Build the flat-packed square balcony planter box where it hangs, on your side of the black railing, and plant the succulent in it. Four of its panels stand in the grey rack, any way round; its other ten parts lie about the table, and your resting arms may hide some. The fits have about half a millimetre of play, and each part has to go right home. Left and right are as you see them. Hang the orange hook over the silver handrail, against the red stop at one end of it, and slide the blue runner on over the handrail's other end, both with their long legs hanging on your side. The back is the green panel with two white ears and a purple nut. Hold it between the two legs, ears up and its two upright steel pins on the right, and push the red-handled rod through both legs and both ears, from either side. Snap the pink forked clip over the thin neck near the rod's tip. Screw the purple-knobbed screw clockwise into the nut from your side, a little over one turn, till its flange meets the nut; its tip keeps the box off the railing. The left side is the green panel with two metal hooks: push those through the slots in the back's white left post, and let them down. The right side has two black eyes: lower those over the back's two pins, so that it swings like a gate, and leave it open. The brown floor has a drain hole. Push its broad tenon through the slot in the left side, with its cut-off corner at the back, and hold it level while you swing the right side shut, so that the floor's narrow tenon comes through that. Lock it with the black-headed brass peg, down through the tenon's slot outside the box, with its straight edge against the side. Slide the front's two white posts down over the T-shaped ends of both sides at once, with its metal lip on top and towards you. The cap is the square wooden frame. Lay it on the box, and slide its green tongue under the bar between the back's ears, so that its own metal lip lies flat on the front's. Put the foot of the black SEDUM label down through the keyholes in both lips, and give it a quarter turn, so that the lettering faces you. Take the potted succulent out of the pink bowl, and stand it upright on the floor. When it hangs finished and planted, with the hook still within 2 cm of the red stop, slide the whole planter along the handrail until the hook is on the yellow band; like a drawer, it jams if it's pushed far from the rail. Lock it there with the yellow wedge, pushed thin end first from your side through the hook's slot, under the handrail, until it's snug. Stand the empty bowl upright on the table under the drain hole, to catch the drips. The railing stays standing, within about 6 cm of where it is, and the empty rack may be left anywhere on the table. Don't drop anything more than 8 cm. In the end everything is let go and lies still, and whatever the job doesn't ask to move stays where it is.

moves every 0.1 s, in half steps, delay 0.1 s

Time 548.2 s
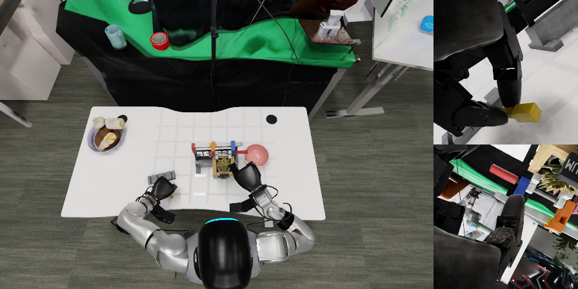C564 R523719323497584553425463555059e570710265 L441756316487597520415499447007e429688277

L498492509
L498492509
L498492509
L499492507
L499494507
L499496504
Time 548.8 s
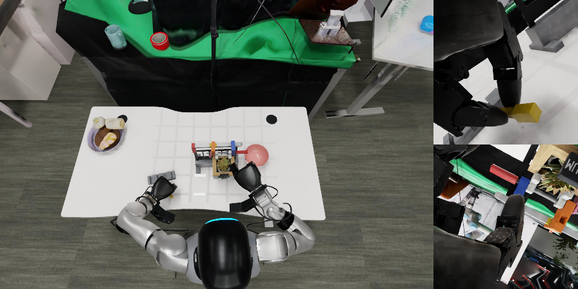C564 R523719323497584553425463555059e570710265 L441755317486597521415499447007e429687277

L500498503
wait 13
R494500501500496500500 L503496500500498497497
R489498501502492501500 L507492501502496494497
R472496500505480504496 L519480503506492484497
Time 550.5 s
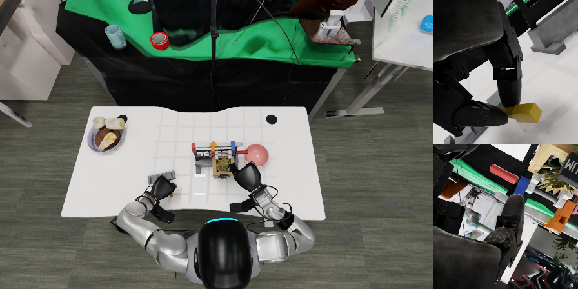C564 R523719323496584554425462554059e570710266 L441754317487597522415500447007e429687277

R459494497506472508500 L530472502511488475497
R445488491508464512495 L539454504515486466497
R438484487508460515500 L545442506518486463497
R440484484507462516493 L549434497515488463497
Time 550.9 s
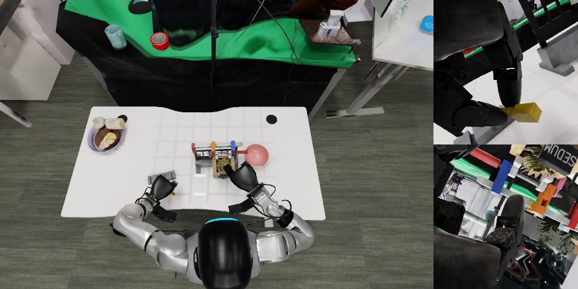C564 R516717323483581556419456539058e570710268 L444748318498596529420515443007e427685275

R444486482506464515494 L555428494514492465497
R453486481503470513500 L553430490512494471497
R454486480503472513495 L548428493510496472497
R455484478503472513500 L541424495509496474497
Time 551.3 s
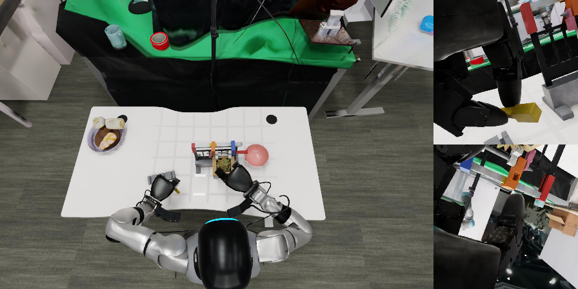C564 R506715321466577554417448521053e568710271 L450736317512592537427533440007e424679270

R454484477504472514500 L538418498507496472497
R467490483502480510500e485510508 L531444497504498480497
R467492480499480510495 L534446494502502478497
R462488476500478513495 L535440493504502477497
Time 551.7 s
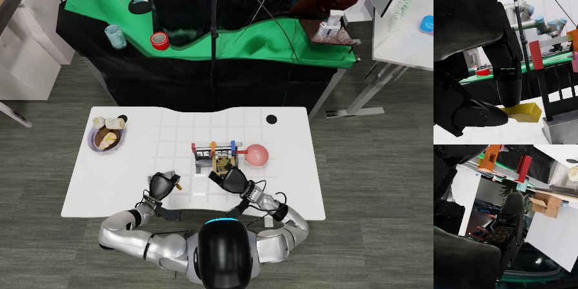C564 R499712317453573550419442508050e566711274 L454724317521588543433545440007e423673265

R455486473500474513500 L538424492507500472497
R444488464499466517493 L542426488506502471497
R440490460496462517494 L543428483506504471497
R456494468494472513500 L532452487504504480497
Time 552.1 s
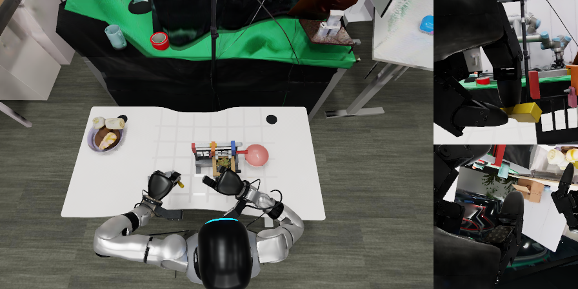C564 R491710313440568542424435495044e563713276 L457712316531582548440556442007e422669261

R461498472493474512492 L527470489502506486497
R461498475493474512493 L520480491501504490497
R458496475491472514495 L516480493501504490497
R464498483491476508500 L515488494501502493497
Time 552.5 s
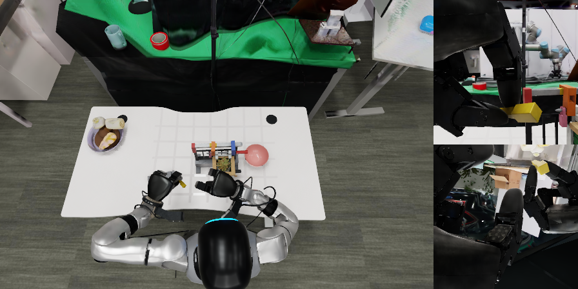C564 R483709309429564530431430485037e559714279 L459707314537579549444561444007e422667258

R469498490491480505500 L514494496499504494497
R473498495492482504500 L511498496
R477498496493484505500 L510498498
R481498497495486503500 L510498498
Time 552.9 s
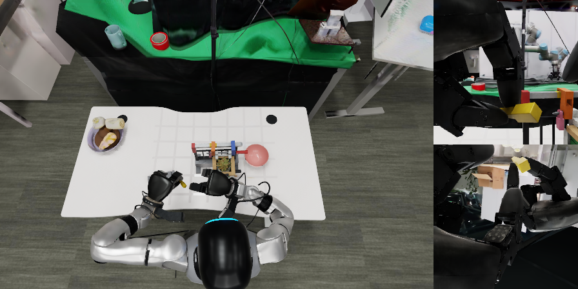C564 R478709307425563520434427481037e555713283 L460706314538578549444562445007e422667257

R482496500495488503500 L508498499
R482494503496488502500 L507498498
R483494504496490502500 L505500497
R490496502496494502500 L504500498
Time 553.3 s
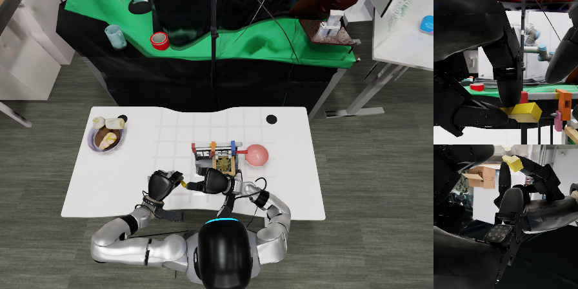C564 R475709308423562514436426478037e553712286 L461705314539578549444562445007e422667257

R496496499
R498494499
R498494499
R498494499
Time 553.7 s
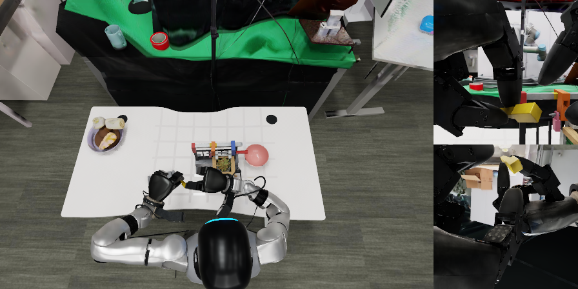C564 R475709308423563512436426478037e552712287 L461705314540578549445563445007e422667257

R498494499
R498496499
hold
hold
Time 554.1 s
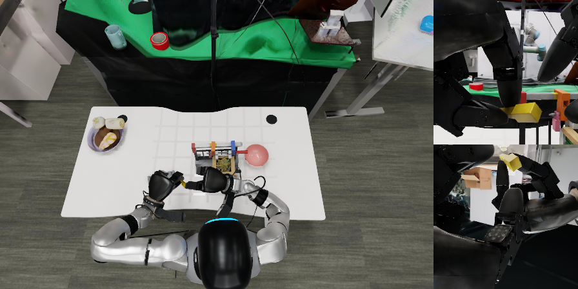C564 R475709308422562511437425478037e552712287 L461705314540578549445563445007e422667257

hold
R492504501500500500492
R482508503500500500492
R478514505501500498492
R481516507501502498495
R485514506
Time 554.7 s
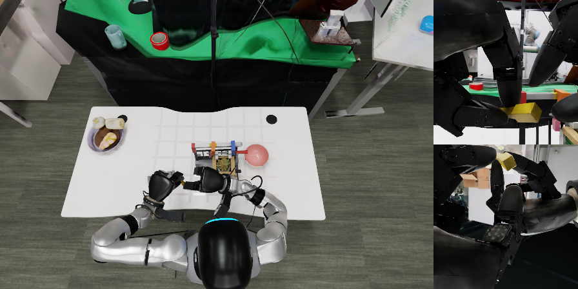C564 R472709308422561511438425477029e549712288 L461705314540578549445563445007e422667257

R486512504
R486514504
R488514505
R489512507
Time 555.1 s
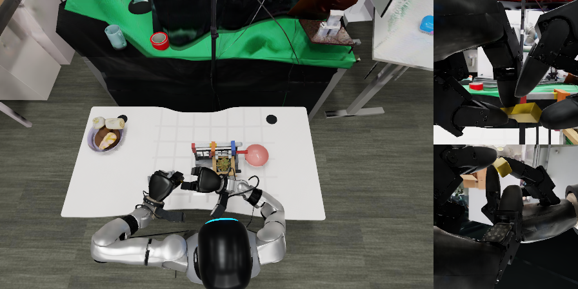C564 R469711308422561511438425478028e547713288 L461705314540578549445563445007e422667257

R493508505501502498474
R496504502501502498474
R499504502503502500483
R500500500502500501493
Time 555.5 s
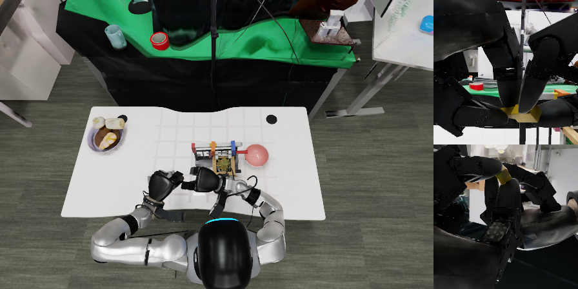C564 R468713309422562511437425478010e546713288 L461705314540578549445563445007e422667257

R500500500502500501494
R500500500502500501494
hold
hold
